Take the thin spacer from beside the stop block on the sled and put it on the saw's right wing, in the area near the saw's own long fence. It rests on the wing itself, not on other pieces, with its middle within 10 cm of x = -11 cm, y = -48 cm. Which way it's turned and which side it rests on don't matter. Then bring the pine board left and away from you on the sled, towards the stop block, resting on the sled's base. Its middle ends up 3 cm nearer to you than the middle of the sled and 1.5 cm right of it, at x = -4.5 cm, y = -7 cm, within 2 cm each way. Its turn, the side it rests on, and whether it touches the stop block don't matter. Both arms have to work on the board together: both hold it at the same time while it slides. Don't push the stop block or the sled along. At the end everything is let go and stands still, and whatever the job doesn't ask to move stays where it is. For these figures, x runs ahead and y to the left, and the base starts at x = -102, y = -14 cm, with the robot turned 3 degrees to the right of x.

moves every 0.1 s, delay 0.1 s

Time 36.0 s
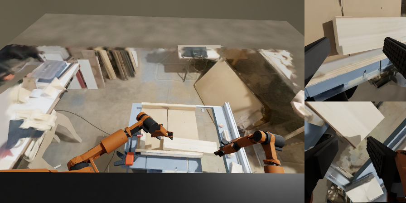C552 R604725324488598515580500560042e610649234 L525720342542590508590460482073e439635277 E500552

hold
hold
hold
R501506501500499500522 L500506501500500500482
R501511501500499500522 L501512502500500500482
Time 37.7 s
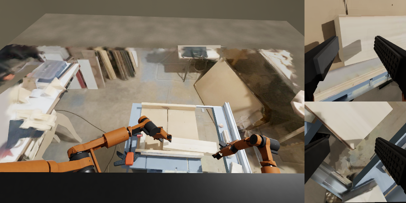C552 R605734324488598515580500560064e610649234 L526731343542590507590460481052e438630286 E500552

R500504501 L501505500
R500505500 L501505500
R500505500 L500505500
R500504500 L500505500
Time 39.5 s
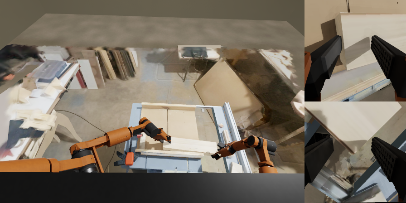C552 R603738324488598515580500560052e609649235 L526734343541591507590460481041e440627288 E500552

R496498500500500500493 L505498501500500500493
R496499500500500500493 L506498500500500499493
R495499501500500500493 L507497500500500499493
R495499501500500500495 L505497501500499499493
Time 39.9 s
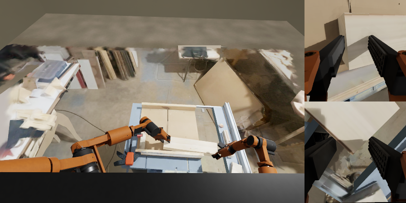C552 R604737324490598515581499559047e608649235 L525734344540591507590462481034e441626288 E500552

R496500500500499501495 L505497501500500499495
R497500501500499501506 L505498500
R497500501 L505497500
R496500501 L505498500
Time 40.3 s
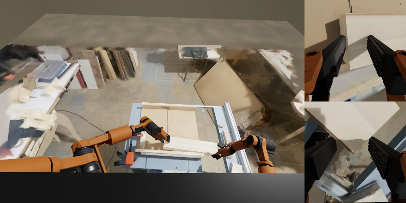C552 R604737324490598515581499559047e608649235 L525734344540591507591462481032e441626289 E500552

R497500500 L505498500500499499506
R497500500 L505497500
R496500501 L505498499
R496500501 L505498499
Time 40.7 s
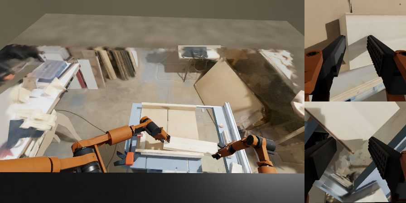C552 R604737324490598515581499559047e608649235 L525734344540592507591462481032e441626289 E500552

R497500500 L505498500
R495499503 L501498501
R492498506501498501500 L497499502500498499500
R489498509501497501500 L493500502500497499500
R488498511500496500500 L491500502500497499500
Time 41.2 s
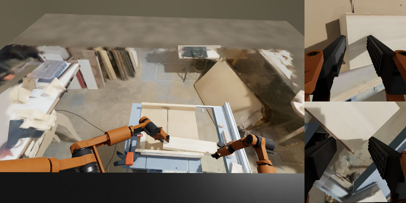C552 R603737325490598515580499560047e608649237 L523734344540591508591462483031e439628288 E500552

R489498510500497500500 L493500502
R489498510500497501500 L493499503500497499500
R487498511500496501500 L490500503500497499506
R488498511501497501500 L491501502500497499500
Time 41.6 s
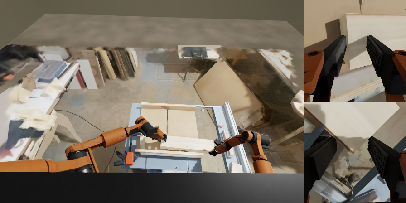C552 R599737330490599514577499564046e606649241 L519734346540591510591461486031e434631286 E500552

R488499509501497501500 L492500501500497499500
R486499509500496500500 L490499500500497499500
R486499509500496500500 L491499501
R484499507 L491500501
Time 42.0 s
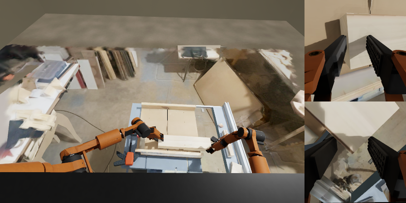C552 R595736333490599513575499566045e604649244 L514734346540591512591461489030e429633285 E500552

R484499504 L489500502
R486499503 L491499502
R485499503 L492499501
R485499502 L491500500
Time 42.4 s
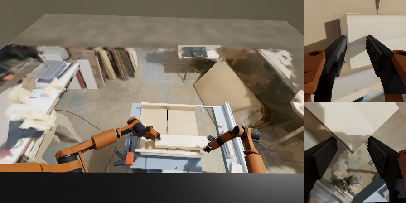C552 R591736334489599513575499567045e602649246 L509734347540591512591461489029e425634284 E500552

R485499501 L491500500
R489499501 L495499500
R490500501 L496500500
R489500501 L495499500
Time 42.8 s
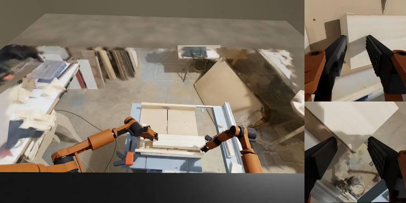C552 R587736334490599514575499566045e600649246 L506734348540591512591461489029e421635284 E500552

R488499502 L494499499
R489499502 L495500499
R490499501 L496500500
R490499501 L497499500
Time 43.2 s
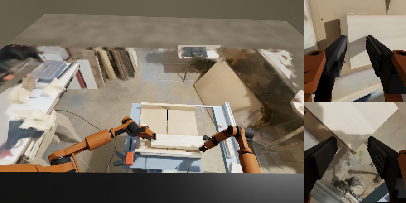C552 R584736335490599514575499567045e598649247 L503734348540591512591461489029e419636283 E500552

R491499501 L498499499
R491499501 L497500499
R491500501 L497499499
R491500501 L497499499
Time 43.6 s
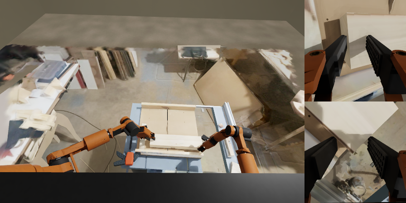C552 R582736335489599513575499567045e597649247 L501734348540591512591461489029e417637283 E500552

R492499501 L498500500
R492499501 L498500500
R493499501
R492499501 L499499499
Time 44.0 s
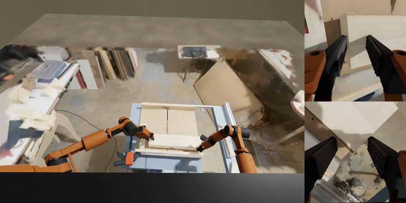C552 R580736335490599513575499567045e596649247 L499734348540591512591461489029e415637283 E500552

R492499501 L498499499
R491499501 L497500500
R491499501 L498499500
R494500501
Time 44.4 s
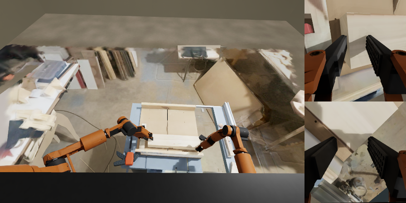C552 R578736335490599513575499567045e595649247 L497734348540591512591461489029e414637283 E500552

R495500501
R496499501 L502499499
R496499501 L502499499
R496500501 L502500499
R496500501 L502500499
R496499501 L503499499
R496499501 L503499500
R496499505501499501506 L502497502500498500506
R495499509 L501494505
R495499512 L501494509
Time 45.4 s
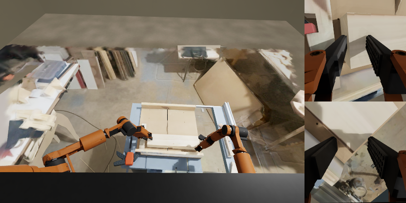C552 R578736336489598514574499567045e595649249 L497734348539591512592462491028e414637283 E500552

R496499515500499501500 L502494512
R496499514 L503494512
R498499513 L504495512500499499506
R498499513 L504496511
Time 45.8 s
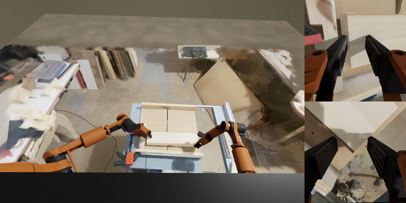C552 R577736341488598513574500568044e594648254 L496733352539592511592462492026e415635286 E500552

R498499513 L505495511
R497499509 L505496507
R497499507 L504497507
R497499509 L504498508
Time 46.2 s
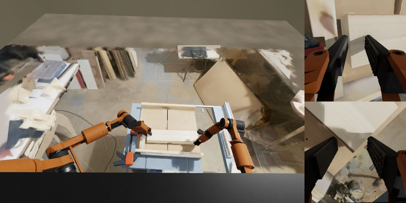C552 R578736345488598513574500568044e594647257 L496733356539592511592462492025e417632289 E500552

R498499510 L505497509
R498499508 L505497507
R497499508 L505497506
R498499507 L505498506
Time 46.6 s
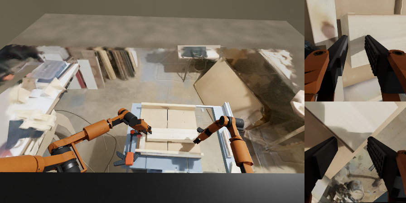C552 R578736348488598513574500568044e594646260 L496732359539592512592462492025e419630291 E500552

R498499506 L504498506
R497499506 L504497506e500494508
R497499506 L504497505e500494508
R497499506 L504497505
